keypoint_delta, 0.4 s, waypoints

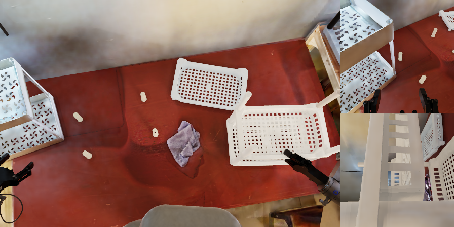R 369 922 170, -78 -1 62, 0 100 1, 23. L -434 831 131, 26 60 76, 95 0 -32, 70. Camera 1084, 0 95 32, 100 0 0

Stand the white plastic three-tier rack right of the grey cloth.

R500508500499478498498525497
